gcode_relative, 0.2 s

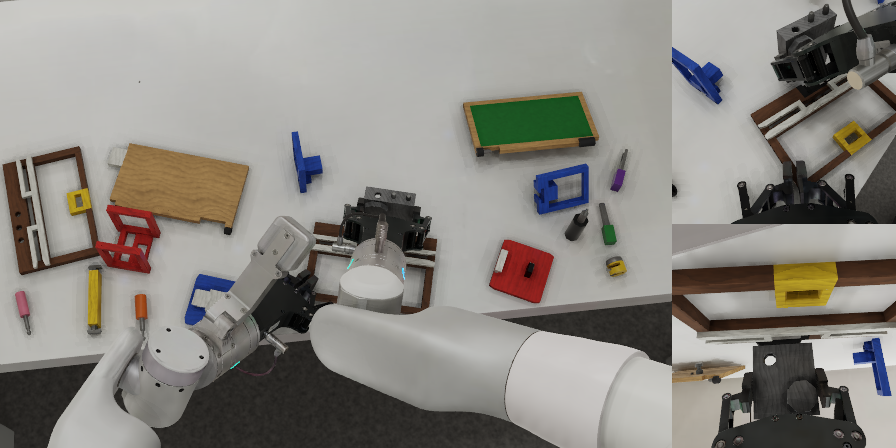R 618 -22 52, 68 -21 -70, 28 96 -1, 58. L 557 82 21, 54 -55 -64, -72 -70 0, 4. Camera 193 89 1060, 38 -5 -92, -12 -99 0

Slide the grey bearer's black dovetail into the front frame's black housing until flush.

T1 G91 G1 X0.0 Y0.0 Z0.0 A0.0 B0.0 C0.0 S16.6
T2 G91 G1 X0.1 Y-0.2 Z-1.3 A0.0 B0.0 C0.0 S3.3
